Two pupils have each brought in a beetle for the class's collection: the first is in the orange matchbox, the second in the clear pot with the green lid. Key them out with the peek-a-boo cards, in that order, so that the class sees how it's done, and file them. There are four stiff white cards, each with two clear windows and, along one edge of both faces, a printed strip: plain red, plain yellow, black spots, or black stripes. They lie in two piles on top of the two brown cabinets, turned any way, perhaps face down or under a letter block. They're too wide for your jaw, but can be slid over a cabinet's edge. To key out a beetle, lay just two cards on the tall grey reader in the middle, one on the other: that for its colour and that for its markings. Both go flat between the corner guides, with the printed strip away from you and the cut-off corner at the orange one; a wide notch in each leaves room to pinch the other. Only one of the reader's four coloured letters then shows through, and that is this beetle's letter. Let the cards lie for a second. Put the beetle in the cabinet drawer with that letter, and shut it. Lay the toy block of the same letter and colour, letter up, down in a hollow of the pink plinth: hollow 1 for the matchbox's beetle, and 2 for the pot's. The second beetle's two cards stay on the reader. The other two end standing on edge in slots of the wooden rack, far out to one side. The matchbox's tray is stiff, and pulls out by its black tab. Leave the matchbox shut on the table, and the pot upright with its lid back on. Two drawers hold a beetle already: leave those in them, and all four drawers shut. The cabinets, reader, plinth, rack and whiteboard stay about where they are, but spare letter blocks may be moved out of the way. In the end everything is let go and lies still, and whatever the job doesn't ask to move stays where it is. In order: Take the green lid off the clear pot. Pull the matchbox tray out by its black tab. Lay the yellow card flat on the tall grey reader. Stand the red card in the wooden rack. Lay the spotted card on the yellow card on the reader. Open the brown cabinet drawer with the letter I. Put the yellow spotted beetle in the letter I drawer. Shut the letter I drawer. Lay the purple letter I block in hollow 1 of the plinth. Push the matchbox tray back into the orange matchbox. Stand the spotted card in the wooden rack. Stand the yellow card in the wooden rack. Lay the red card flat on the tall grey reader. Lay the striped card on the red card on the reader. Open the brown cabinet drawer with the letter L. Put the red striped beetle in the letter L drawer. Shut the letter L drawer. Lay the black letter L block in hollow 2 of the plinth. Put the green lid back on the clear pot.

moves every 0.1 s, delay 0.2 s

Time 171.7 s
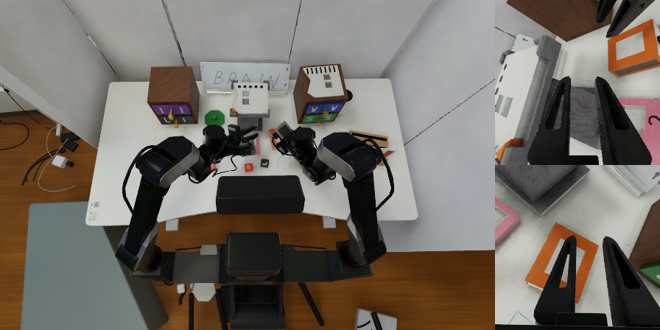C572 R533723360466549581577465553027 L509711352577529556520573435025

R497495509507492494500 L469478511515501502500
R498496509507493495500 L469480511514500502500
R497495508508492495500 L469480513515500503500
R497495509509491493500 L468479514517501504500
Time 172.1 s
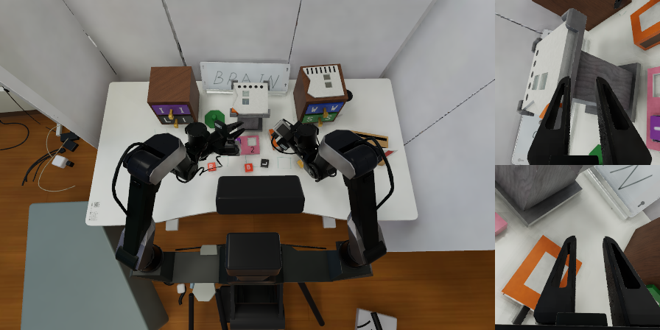C572 R533719364461542582568453556027 L497706355577524559514584448025

R498497507506493495500 L474481512513500502500
R497497508507493495500 L475482515514501502500
R496494509510490493500 L474480519519503503500
R498498506506494496500 L480484517513500501500
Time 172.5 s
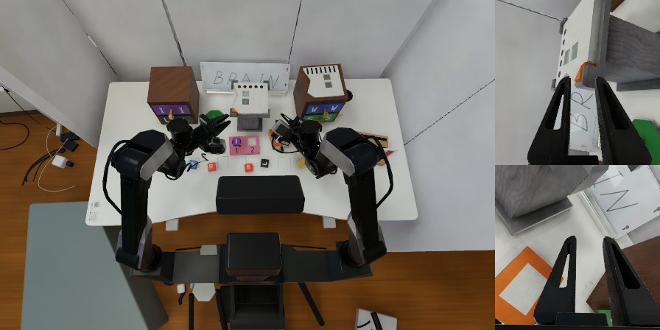C572 R531716367455536582557441557027 L487702360577517561508593464025

R498498506506494495500 L483487520513500502500
R495496507510490493500 L484484524518503503500
R498497506507494496500 L485487521513501501500
R498499506506494495500 L489491521510501501500
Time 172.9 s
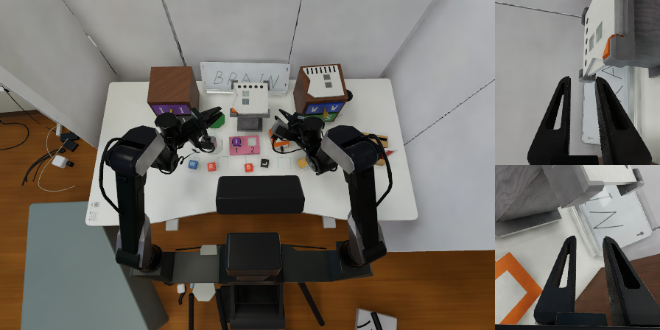C572 R530713370448529581544429554027 L480697366579508560502599483025

R495497507510491493500 L493491523513504502500
R496494509512490493500 L494492518509502500500
R496496508512490492500 L495497509503500500500
R495496507512490492500 L500496502
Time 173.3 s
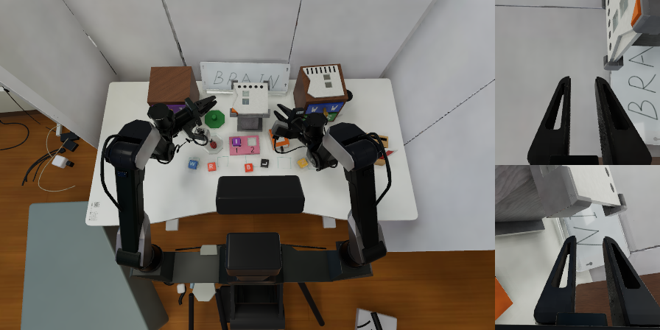C572 R529710373441522578532418547027 L475694374581501559500600498025

R495497507512489493500 L501492501
R495498506512489493500 L501492500503500499500
R496498506512490493500 L502492500503500499500
R495499505512490493500 L501495500
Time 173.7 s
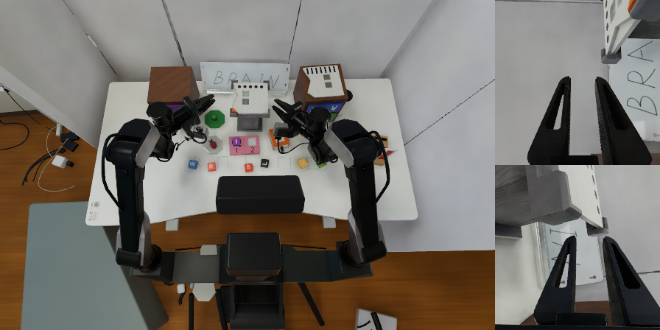C572 R527707376432514572515407533027 L474695375581502559499600498025

R496500505512489493500 L500497500
R496501504512489494500 L500497500
R496501504512490494500 L500498500
R497507502507493496500
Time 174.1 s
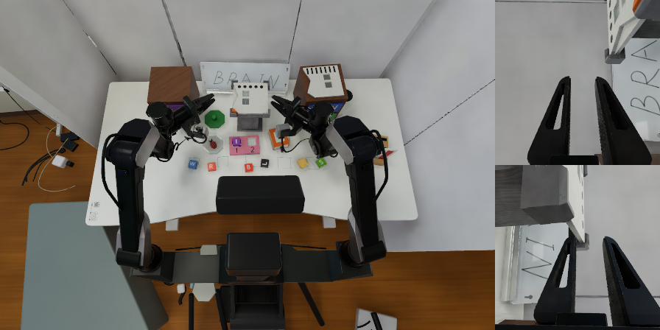C572 R525704378422508563502401514027 L474694375581501559500600499025

R498511501502496498500
R499514499501497499500
R499513499501498499500
R499510499
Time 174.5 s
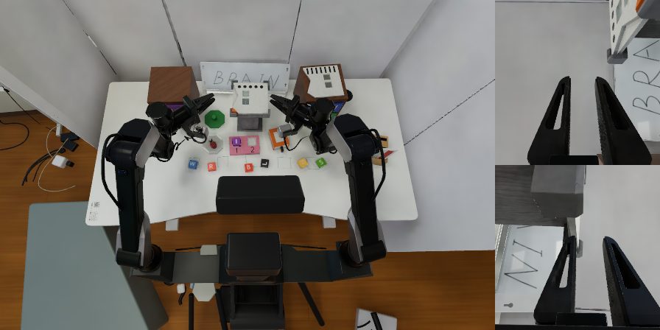C572 R524705379418505557496400504027 L474694375581500559500600500025

R499506499
R499503499
R499503499
R499503499
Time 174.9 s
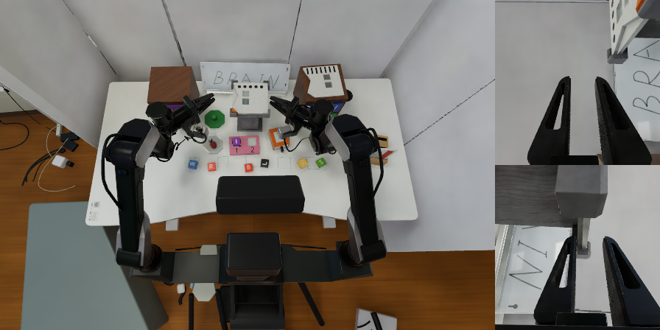C572 R524707379417505556495400503027 L474694375581500559500600500025

R499503499
R499503499
R499502499
hold
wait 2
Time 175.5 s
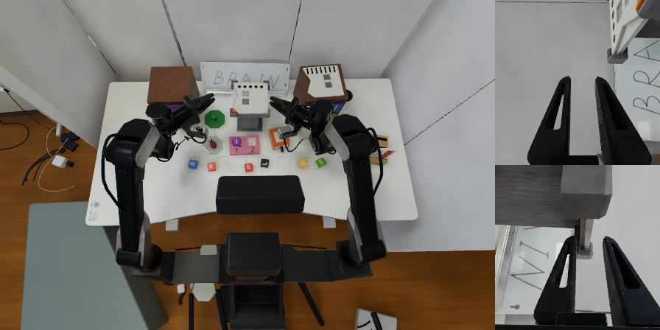C572 R524707379417506556495400503027 L474694375581500559500600500025

R495501502
R491501504
R490501505
R491502503
R493502503
R494502504
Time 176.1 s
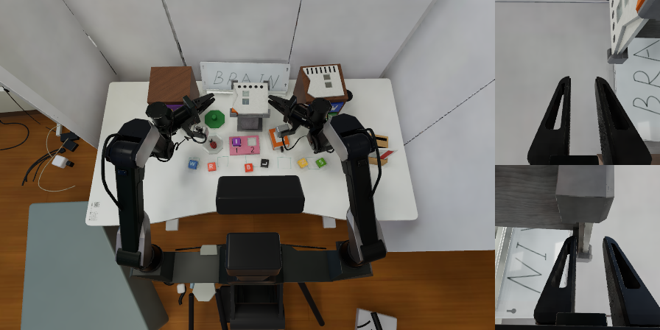C572 R522707381417505556496400502027 L474694375581500559500600500025

R493501504
R492501504
R493501503499499500500
R496501502
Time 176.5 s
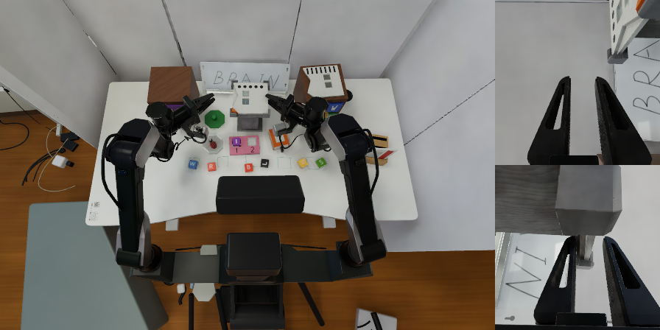C572 R520708382417505556496400503027 L474694375581500559500600500025

R498500501
hold
hold
hold
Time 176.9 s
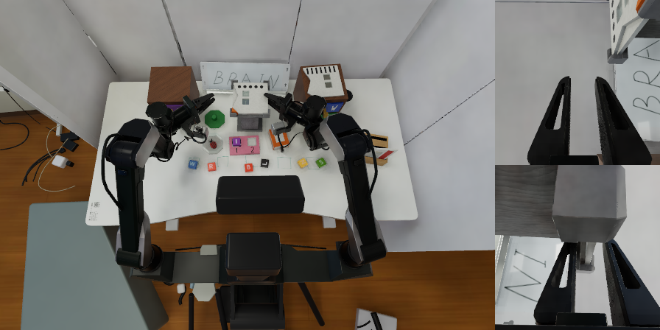C572 R518708383417506556495400503027 L474694375581500559500600500025

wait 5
R500500500500500500474
R500500500500500500474
R500500500500500500488
R500502499
hold
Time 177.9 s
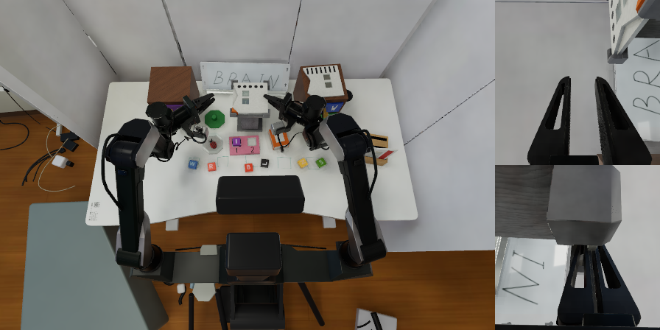C572 R518707383417505555496400502006 L474694375581500559500600500025

hold
R500495499 L508507504
R500488499 L517514508
R503482500500501499496 L525523510
R506476501501503499496 L528529509
R507474502501503500496 L526529508
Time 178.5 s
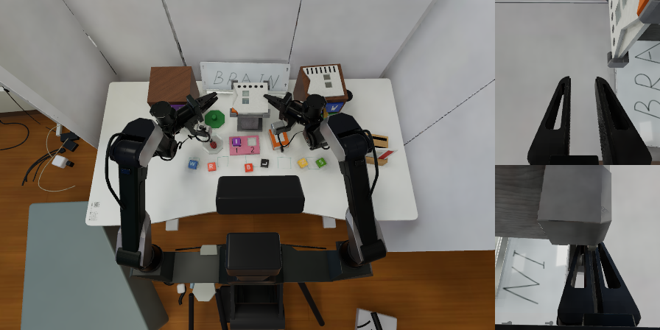C572 R518706383417507555495400505005 L478695377580499559500600501025

R516468503501508498496 L520527506
R524461503501513496496 L515525505
R522460501502511496496 L510520504
R527458502502511496496 L513513506
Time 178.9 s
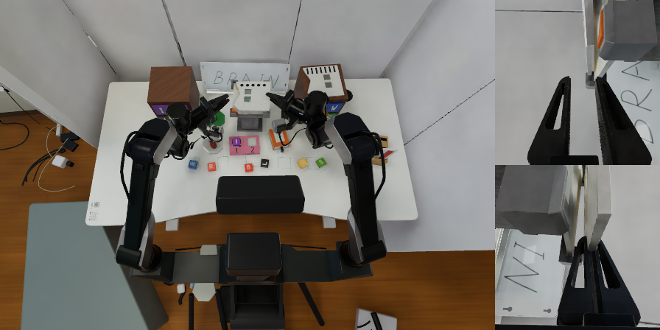C572 R521703382422514560491401511005 L486704380581499559501600500025

R531462500499513495496 L516506510
R525467500501511496496 L514503508
R524465500501510496496 L512501507
R530469499498512494496 L512503508
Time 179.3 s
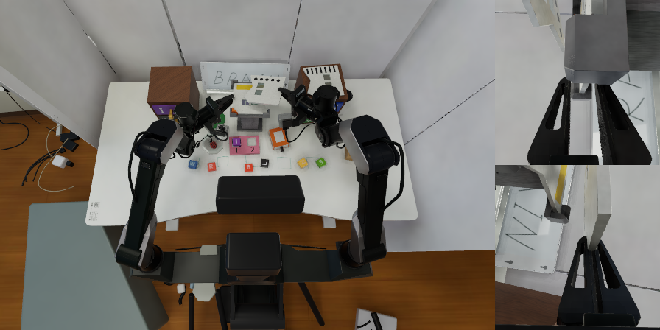C572 R532693382436524573484403519005 L492708384581499559501600500025

R525471501500510496496 L510502506
R525467501500510497496 L506502502
R531471500497512495496 L502502500
R524474501500509496496
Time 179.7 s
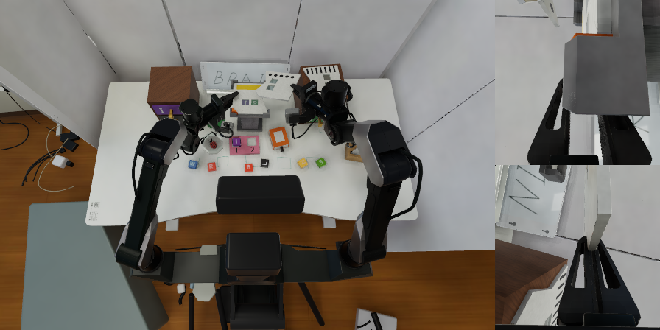C572 R541689381449536578479407530005 L495708386581499559501600500025

R524470501500509497496
R531473498495511495496
R524475500498508497496
R524470500499509497496
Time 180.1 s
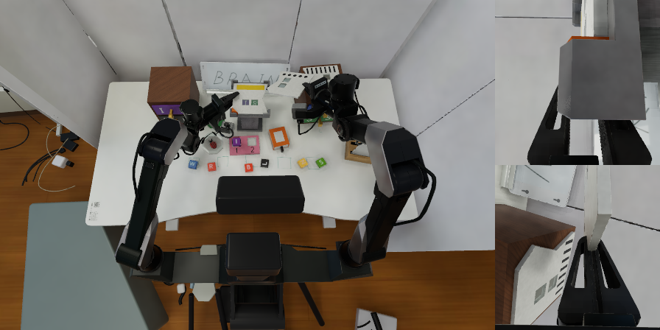C572 R550686379461547579477412541005 L495708386581499559500600500025

R530473497495511495496
R524475499498508497496
R524470499498508498496
R529473494493511496496
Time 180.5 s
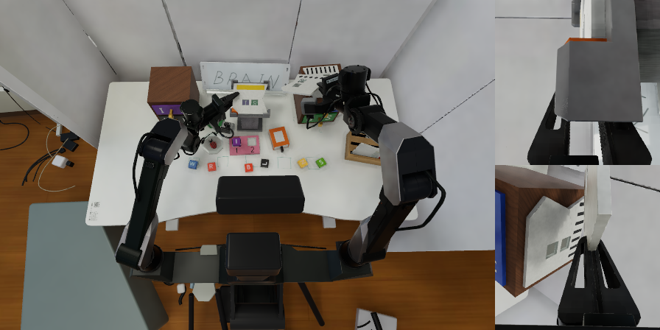C572 R561681377475558578476419553005 L495708386581500559500600500025

R525474497497509497496
R523473495498508498496
R528476489493510497496
R524478493495509497496
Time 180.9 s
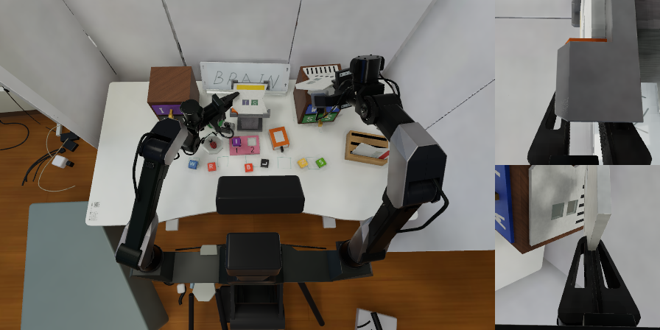C572 R570676374487568573479427564005 L495708386581500559500600500025

R523479492496509497496
R527485485492510496496
R522487490495508497496
R521489490496509497496
